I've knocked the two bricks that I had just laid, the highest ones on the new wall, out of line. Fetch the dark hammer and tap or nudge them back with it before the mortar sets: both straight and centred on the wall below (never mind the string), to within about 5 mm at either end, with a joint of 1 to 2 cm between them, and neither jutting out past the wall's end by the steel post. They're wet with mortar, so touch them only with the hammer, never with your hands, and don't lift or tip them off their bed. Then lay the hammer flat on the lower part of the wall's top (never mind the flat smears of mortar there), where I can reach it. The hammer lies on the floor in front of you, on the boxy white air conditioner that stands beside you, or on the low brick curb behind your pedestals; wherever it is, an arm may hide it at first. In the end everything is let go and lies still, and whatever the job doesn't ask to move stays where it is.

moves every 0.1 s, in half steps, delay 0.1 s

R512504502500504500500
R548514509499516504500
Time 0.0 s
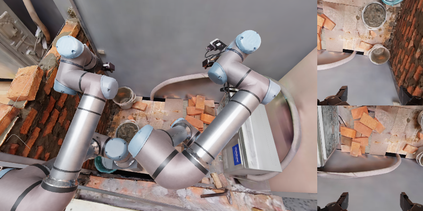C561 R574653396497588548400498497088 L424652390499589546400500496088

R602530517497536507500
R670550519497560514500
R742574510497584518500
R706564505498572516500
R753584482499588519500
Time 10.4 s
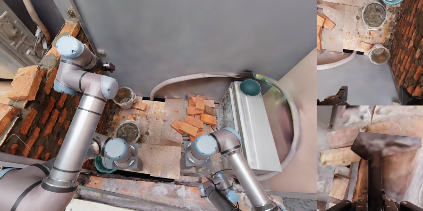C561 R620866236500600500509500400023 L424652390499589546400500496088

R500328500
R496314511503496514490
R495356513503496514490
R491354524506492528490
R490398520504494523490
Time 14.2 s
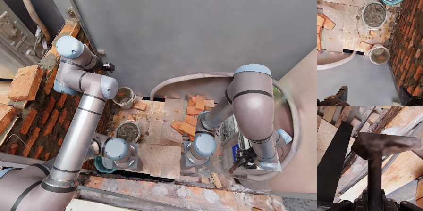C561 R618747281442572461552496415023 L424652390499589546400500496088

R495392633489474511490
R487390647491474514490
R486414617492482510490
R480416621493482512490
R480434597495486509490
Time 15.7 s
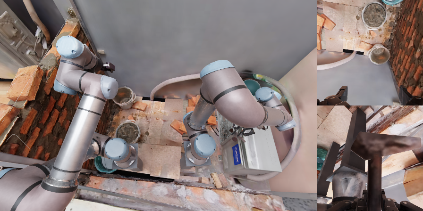C561 R613721318444561444569497428023 L424652390499589546400500496088

R485480535498498506490
R483478539496498505490
R481478540496498505490
R481476540496496505490
R480476542498496506490
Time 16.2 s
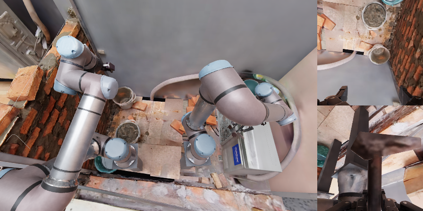C561 R611718323443559443570498429023 L424652390499589546400500496088

R480476542497496507490
R486482531498498506490
R484482530498498506490
R484482532496498505490
R481480533496498505490
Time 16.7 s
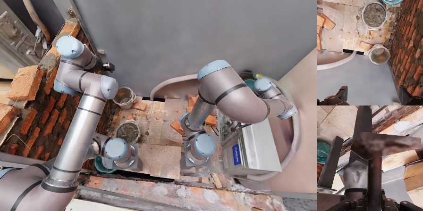C561 R609715329443557441571499430023 L424652390499589546400500496088

R478478536495498507490
R477478538495498507490
R477476538497498507490
R476476540497498507490
R476476540497498507490
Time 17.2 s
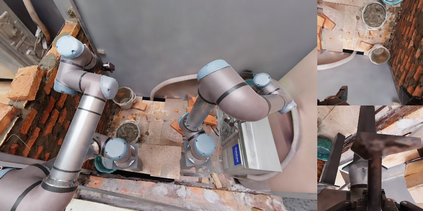C561 R606713334442554439572499431023 L424652390499589546400500496088

R481482529496498505490
R481482529495498507490
R479482528495498507490
R477482532495498507490
R474480535495498507490
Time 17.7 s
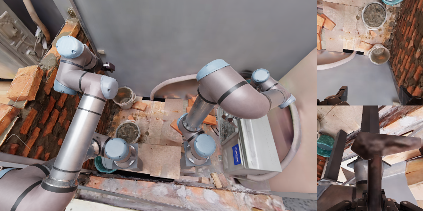C561 R603710339441552438573500432023 L424652390499589546400500496088

R473480537495498507490
R471478536495498509490
R471478536495498509490
R471478536495498509490
R479482528495498507490
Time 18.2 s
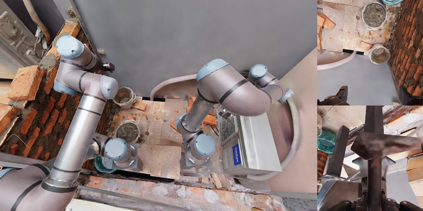C561 R599707345440548436574502433023 L424652390499589546400500496088

R477482528495498507490
R476482529495498507490
R473480531495500507490
R471480532495500507490
R468478533493500508490
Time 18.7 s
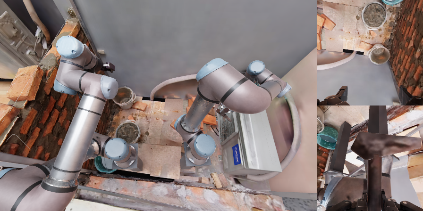C561 R596704349439545434574503433023 L424652390499589546400500496088

R468478533493498508490
R468478535493498508490
R468478535493498508490
R475482527495498507490
R473482526495500507490
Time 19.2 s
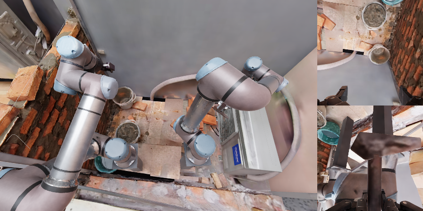C561 R591702354438540432575503434023 L424652390499589546400500496088

R473482526495500507490
R470482527493500508490
R468480528493500508490
R467480530493498508490
R465478532493498508490
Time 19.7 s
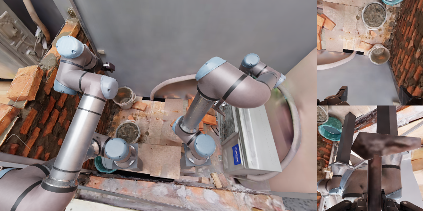C561 R587699358437537431575504434023 L424652390499589546400500496088

R465478532493498508490
R465478532493498508490
R472482524493500506490
R472482524493500508490
R470482523493500508490
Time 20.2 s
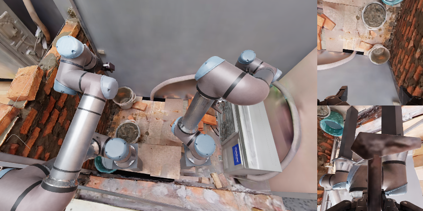C561 R582697363437532429575505434023 L424652390499589546400500496088

R467480524491500507490
R465480525491500507490
R464478527490500509490
R463478529490500509490
R463478529490500509490
